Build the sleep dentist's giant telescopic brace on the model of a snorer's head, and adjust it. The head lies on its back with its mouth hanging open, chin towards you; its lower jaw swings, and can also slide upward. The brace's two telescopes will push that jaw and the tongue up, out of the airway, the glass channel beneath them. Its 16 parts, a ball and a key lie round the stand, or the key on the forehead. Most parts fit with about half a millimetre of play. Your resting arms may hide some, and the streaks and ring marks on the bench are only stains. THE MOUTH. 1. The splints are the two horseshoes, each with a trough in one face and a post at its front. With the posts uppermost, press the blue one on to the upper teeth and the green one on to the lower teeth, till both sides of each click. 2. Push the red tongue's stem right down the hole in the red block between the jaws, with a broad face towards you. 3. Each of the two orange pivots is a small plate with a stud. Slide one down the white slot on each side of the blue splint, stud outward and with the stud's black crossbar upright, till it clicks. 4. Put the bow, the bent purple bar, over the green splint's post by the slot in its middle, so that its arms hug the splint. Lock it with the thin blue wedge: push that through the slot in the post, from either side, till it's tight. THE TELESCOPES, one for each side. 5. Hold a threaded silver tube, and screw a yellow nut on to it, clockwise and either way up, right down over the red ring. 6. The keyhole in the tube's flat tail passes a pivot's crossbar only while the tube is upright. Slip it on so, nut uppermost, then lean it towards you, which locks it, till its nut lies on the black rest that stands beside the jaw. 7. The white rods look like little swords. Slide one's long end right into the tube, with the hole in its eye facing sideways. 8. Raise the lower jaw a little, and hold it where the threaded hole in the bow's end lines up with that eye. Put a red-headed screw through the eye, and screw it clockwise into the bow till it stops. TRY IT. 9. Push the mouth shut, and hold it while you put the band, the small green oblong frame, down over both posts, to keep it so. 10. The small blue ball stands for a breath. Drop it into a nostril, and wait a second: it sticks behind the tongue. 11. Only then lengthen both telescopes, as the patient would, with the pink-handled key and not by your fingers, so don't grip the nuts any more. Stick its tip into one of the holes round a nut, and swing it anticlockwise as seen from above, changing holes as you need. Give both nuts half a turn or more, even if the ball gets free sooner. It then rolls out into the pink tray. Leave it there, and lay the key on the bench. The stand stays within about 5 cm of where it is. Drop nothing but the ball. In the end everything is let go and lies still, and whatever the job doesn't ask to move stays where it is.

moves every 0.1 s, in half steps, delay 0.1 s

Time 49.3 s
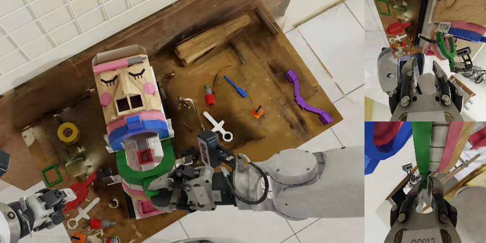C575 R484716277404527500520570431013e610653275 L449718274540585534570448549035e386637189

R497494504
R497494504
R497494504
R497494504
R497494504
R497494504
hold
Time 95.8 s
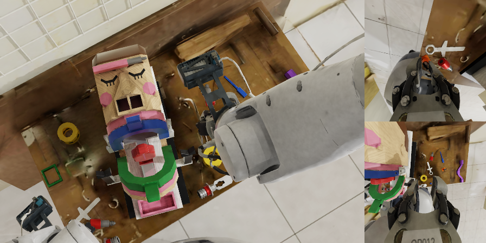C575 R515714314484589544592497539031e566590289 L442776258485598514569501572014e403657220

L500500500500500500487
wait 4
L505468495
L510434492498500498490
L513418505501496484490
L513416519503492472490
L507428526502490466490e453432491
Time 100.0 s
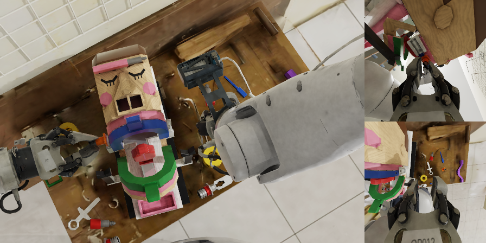C575 R515714314484589544592497539031e566590289 L463723301592519533479453586014e403655224

hold
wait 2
L497504504501500504490
L497510504502502509490
L500514502501502506490
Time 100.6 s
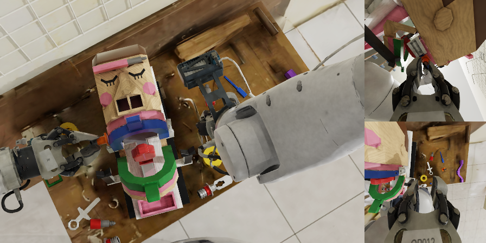C575 R515714314484589544592497539031e566590289 L463724301592521534480452585014e404655224

L500514500
L503512496
L501512494
L499512494
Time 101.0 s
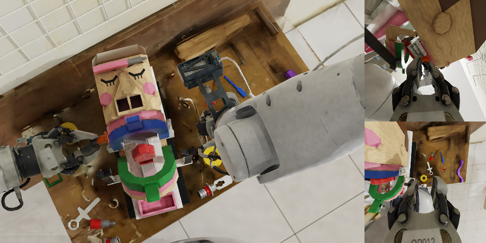C575 R515714314484589544592497539031e566590289 L462725302592521533480451585014e405655225

L499512496
L500512498
L500512498
L502512498
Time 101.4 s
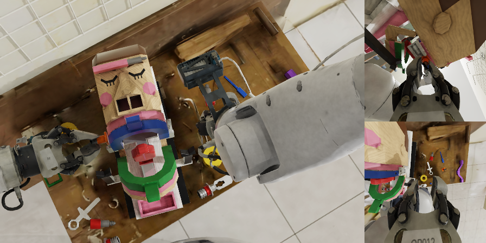C575 R515714314484589544592497539031e566590289 L462725302592520533480451585014e405656225

L505514497
L503516496
L503520496
L501524496
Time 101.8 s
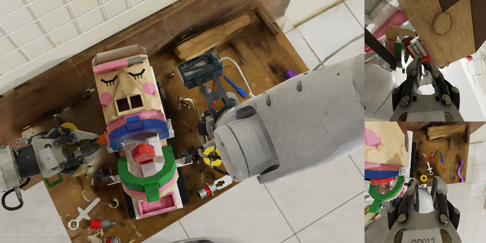C575 R515714314484589544592497539031e566590289 L462725302592520533480451585014e406656226

L501526496
L503526496
L503524494
L505522495
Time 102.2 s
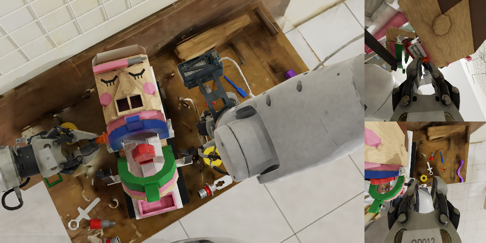C575 R515714314484589544592497539031e566590289 L462726302592519534480451585014e407657226

L505520493
L505518493
L507516493
L507516493
L508516491
L508516491
L508516491
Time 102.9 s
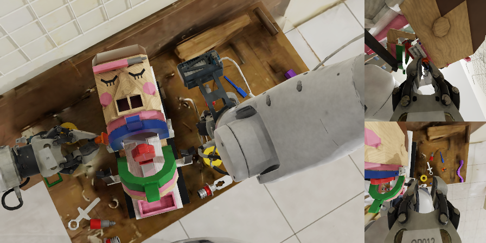C575 R515714314484589544592497539031e566590289 L462726303592520534480451585014e407657226

L508516491
L508516491
L508516491
L506510491497502506490
L506502491496502509490
L506496491496502511490
L506490491496502509490
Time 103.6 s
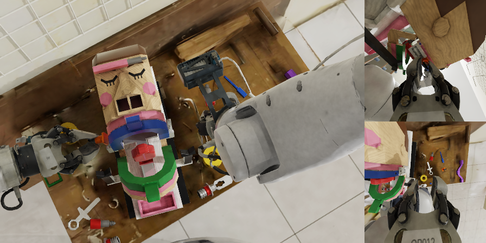C575 R515714314484589544592497539031e566590289 L462726303591524534481451585014e405655225

L506492491
L501494496
hold
hold
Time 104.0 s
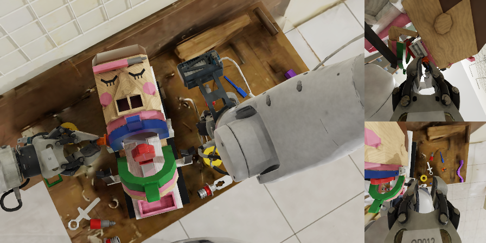C575 R515714314484589544592497539031e566590289 L463725301590527533483451586014e402653224

hold
L500504500502502502490
L500508500
L500508498
L503506496
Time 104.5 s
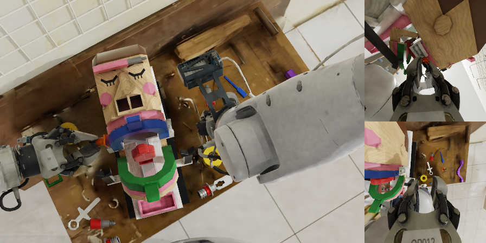C575 R515714314484589544592497539031e566590289 L462726302590528533484451586014e402653224

L500506498
L500506498
L502506500
L504506501
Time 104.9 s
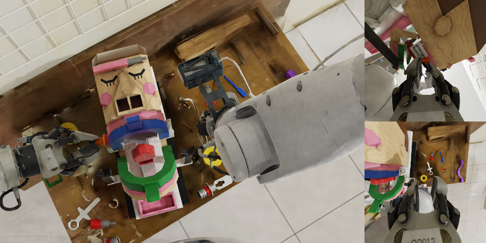C575 R515714314484589544592497539031e566590289 L462726302590527533484451585014e403654224

L504506499
L505506497
L505510497
L503514496
L501518496500500500490
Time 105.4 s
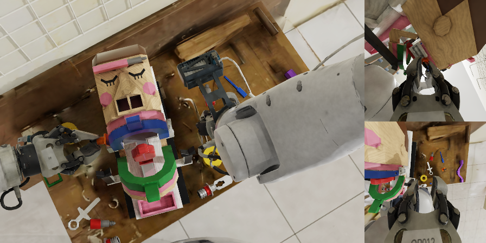C575 R515714314484589544592497539031e566590289 L462726302591527533484450585014e403654225

L501520494
L501520494
L501518494
L501518494
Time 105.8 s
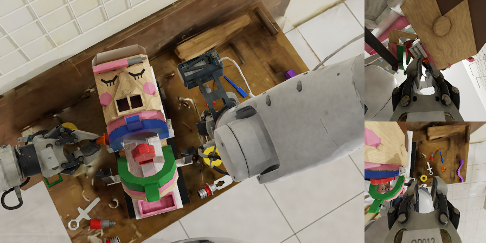C575 R515714314484589544592497539031e566590289 L462726302591525533483449585014e404655225

L501518494
L501518494
L503516494
L503516492
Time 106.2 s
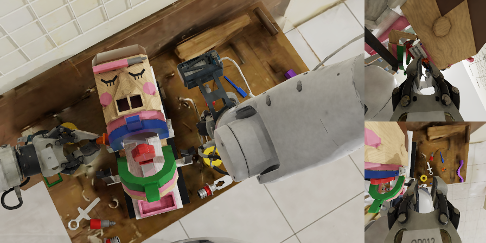C575 R515714314484589544592497539031e566590289 L462727302591525533483449585014e404654225

L503516492
L503516492
L503516492
L503516492
L503516492
L503516492
L503504494499500506490
L503490494498502512490
L503490494499502508490
L503494494
hold
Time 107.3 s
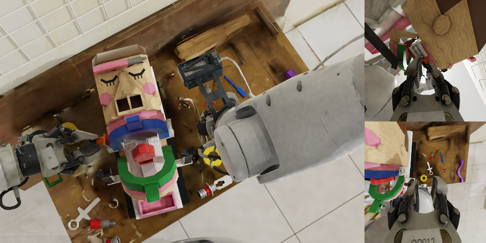C575 R515714314484589544592497539031e566590289 L462726302590530533486449585014e401652224

hold
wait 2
L502504498
L500506500
L500508498
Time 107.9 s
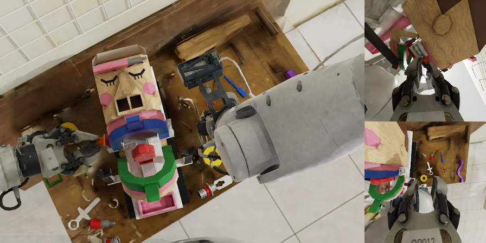C575 R515714314484589544592497539031e566590289 L462726302590530533486449585014e401652224

L500508498
L500506498
L498506502
L500506502
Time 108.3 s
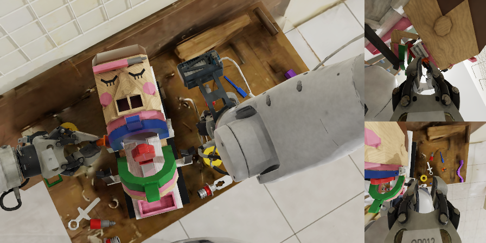C575 R515714314484589544592497539031e566590289 L462726302590529533486449585014e402653224

L501506504
L502506502
L502508500
L502510500
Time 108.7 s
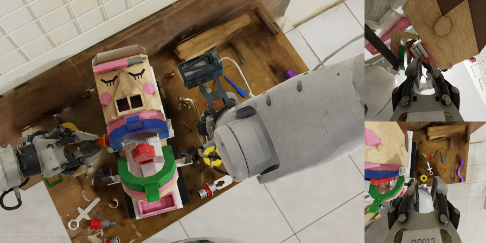C575 R515714314484589544592497539031e566590289 L462726302590529533485449585014e402653224

L502514500
L502518498
L502520498
L502520498
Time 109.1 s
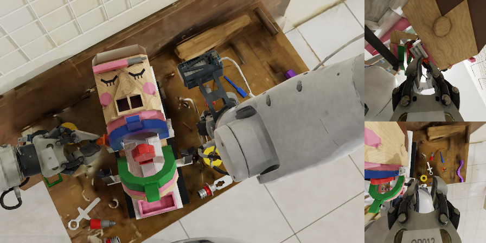C575 R515714314484589544592497539031e566590289 L462727302590528533485449585014e403654225

L505518497
L505516495
L505514495
L505514495
L505514495
L505514495
L505514493
L505514493
L505514495
L505514495
L505514493
L505514493
L505510495495494513490
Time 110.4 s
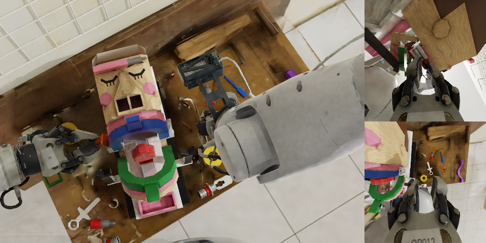C575 R515714314484589544592497539032e566590289 L462727303590528533485448584014e402653224

L505508495493486525490
L506500491493484529490
L506496489493484529490
L508494491493484527490
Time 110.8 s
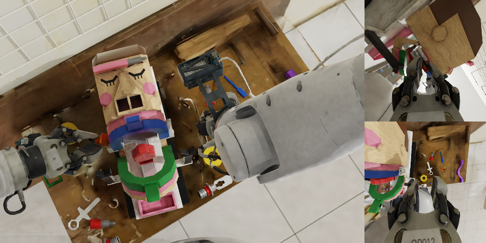C575 R515714314484589544592497539032e566590289 L461728303578546543484449585014e396648218

L508492491493482527490
L507492493493482527490
L507490493495484528490
L507492495497492516490
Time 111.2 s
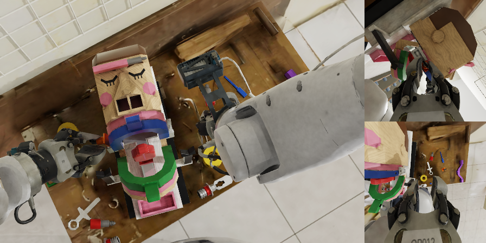C575 R515714314484589544592497539032e566590289 L461727302562561549483449585014e392644214

L507494495
L504496499
L504496501
L504496501
L504496501e501508494
L504496501e501508494
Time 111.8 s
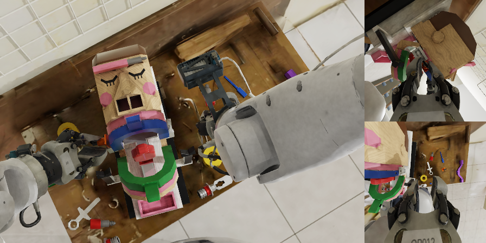C575 R515714314484589544592497539032e566590289 L462727302558564550483450585014e391643213

L504496501
L504496501
L504496501
L504496501
L504496501
L504498501
L506500501
L508500501
L508504499
L507506497
L506504499
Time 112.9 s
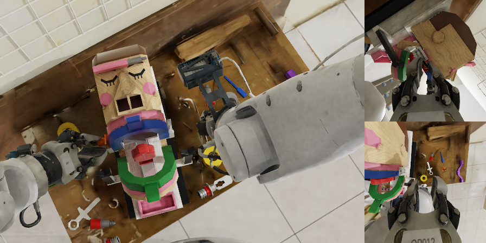C575 R515714314484589544592497539032e566590289 L462727302558564550483449585014e391644212

L504504499
L506506501
L506506501
L508506501
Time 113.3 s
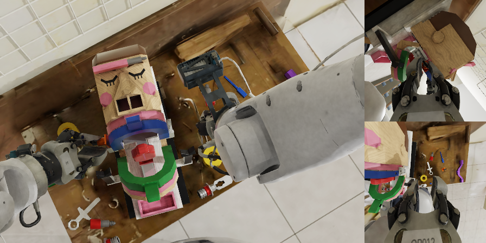C575 R515714314484589544592497539032e566590289 L462727302558564550483449584014e391644212

L511506498
L509510498498500498490
L507514497
L505516497
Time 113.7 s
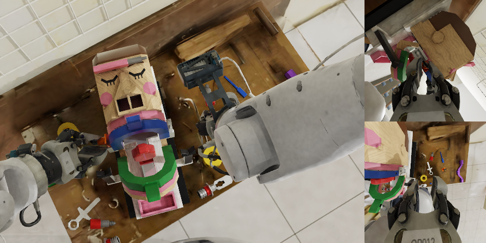C575 R515714314484589544592497539032e566590289 L462727302559563550482449584014e392645212

L503520494
L503518494
L503518494
L503518492
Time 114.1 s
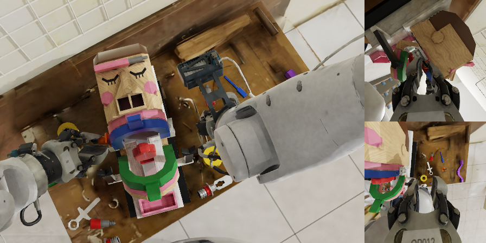C575 R515714314484589544592497539032e566590289 L462727303560562551482449584014e392645213

L501518492
L500500500500500500490
L500500500
L504492501
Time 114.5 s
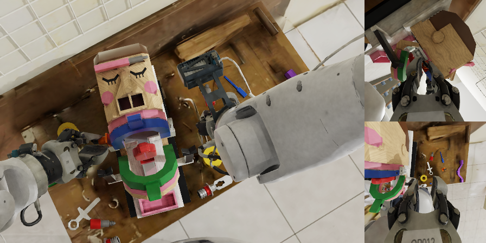C575 R515714314484589544592497539032e566590289 L462727302560562551482449584014e392645212

L502494500
L502496500
L502496500
L502496502
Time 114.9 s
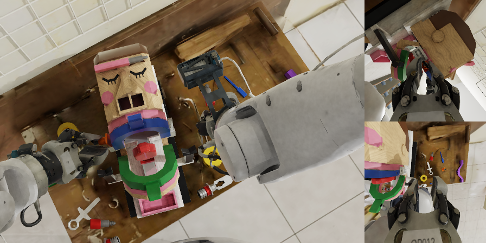C575 R515714314484589544592497539032e566590289 L462727302560562551482449584014e392645212

L504494501500500502490
L508490499499500504490
L508490499
L508492501
L506494501
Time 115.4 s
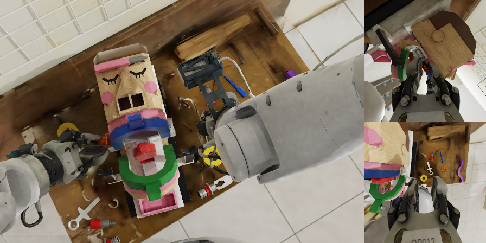C575 R515714314484589544592497539032e566590289 L462726302558564551483449584014e391644212

L506494501
L506494501
L506494501
L506494501
L506496501
L506496501
L506496501
L506496501
L506496501
L506496501
L506498501
L506502499
L506504499
L507506497
L506506499
L504506499
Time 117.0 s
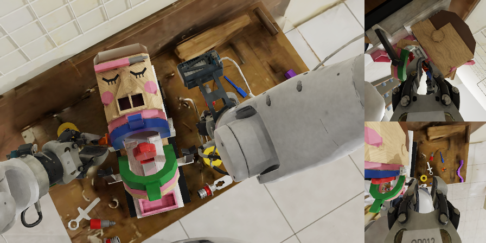C575 R515714314484589544592497539032e566590289 L462726302558564551483449584014e391644212

L506506501
L506506501
L508506499
L511506498
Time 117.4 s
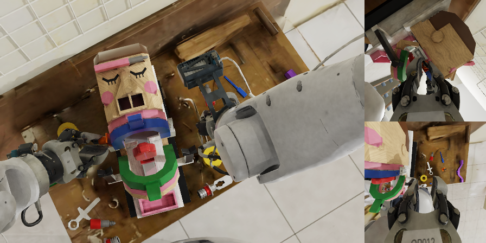C575 R515714314484589544592497539032e566590289 L462727302558564551482449584014e392645212

L509508498
L509512498
L507514497
L507516495
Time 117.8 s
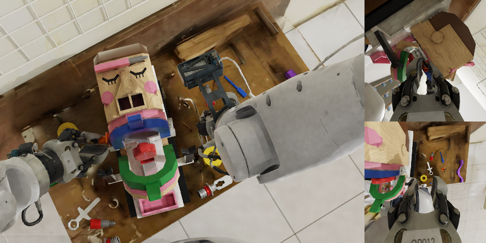C575 R515714314484589544592497539032e566590289 L462727303558563551482449584014e392645213

L507516495
L505514495
L505514493
L503514492
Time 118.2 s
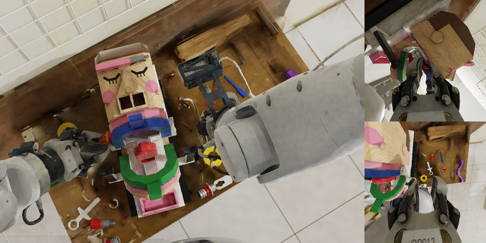C575 R515714314484589544592497539032e566590289 L462727303559563551482448584014e392645213

L503514492
L503514492
L503514492
L503514492
L503514492
L503514492
L503514492
L503514492
L503514492
L505508493
L505500493
L507494493
L507488495
L507490497
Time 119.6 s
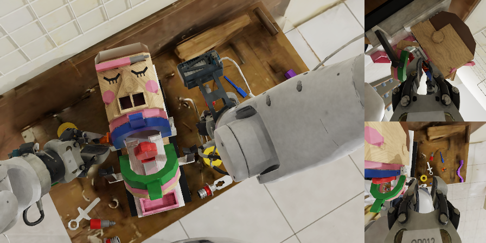C575 R515714314484589544592497539032e566590289 L463727303558564551483449584014e392645213

L506494499
L506496501
L506496501
L506496501
L506496501
L506496501
L506496501
L506496501
L506496501
L506496501
L506496501
L506496501
L506500501502500500490
L506502503
L506504501
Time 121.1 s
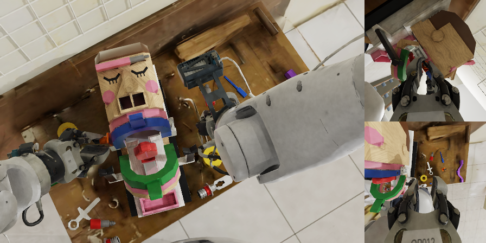C575 R515714314484589544592497539032e566590289 L463726302558564551483449584014e391644213

L506506499
L504506499
L504506501
L504506501
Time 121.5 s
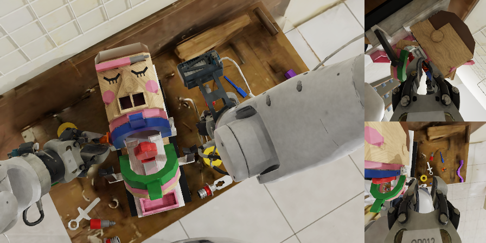C575 R515714314484589544592497539032e566590289 L463726303558564551483448584014e392645213

L506506503
L508506501
L509506498
L509508496502502500490
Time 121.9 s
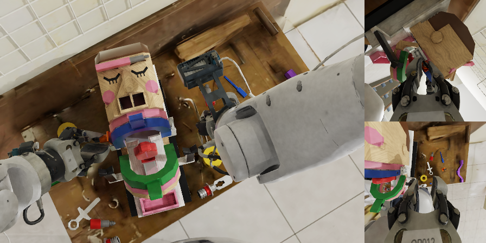C575 R515714314484589544592497539032e566590289 L463727303557564551482448584014e392645213

L509512496
L507514495
L507516493498500498490
L507516493
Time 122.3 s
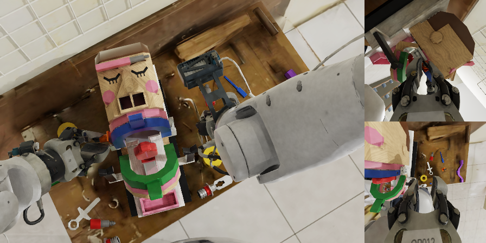C575 R515714314484589544592497539032e566590289 L463727304558562552482447583014e392645213

L507514493
L506514491
L506514491
L506514491
L506514491
L506514491
L506514491
L506514491
L506514491
L506514491
L506514491
L506514491
L506508491
L508500491500502502490
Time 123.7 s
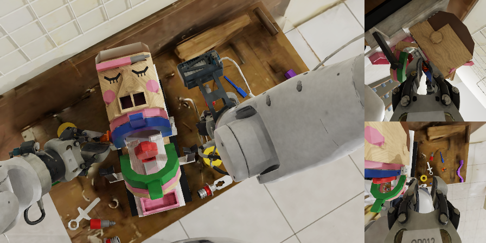C575 R515714314484589544592497539032e566590289 L463727304558562553482447583014e392646213

L507494493
L507488493
L507490495
L507494497
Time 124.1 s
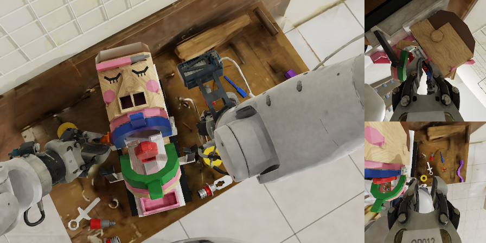C575 R515714314484589544592497539032e566590289 L463726303558563552483447583014e392645212

L506498499
L506498499
L506498499
L506498499
L506498499
L506498499
L506498499
L506498499
L506498499
L506498499
L506498499
L504500499502500500490
L504504499
L505506497
L505508495
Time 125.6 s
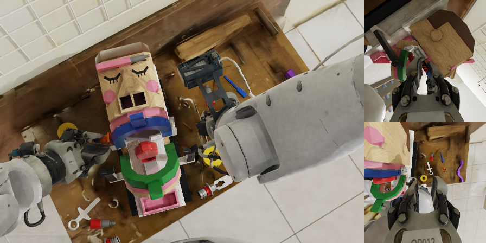C575 R515714314484589544592497539032e566590289 L463726303557563553483446582014e392645212

L505508497
L503508496
L504508499
L504508501
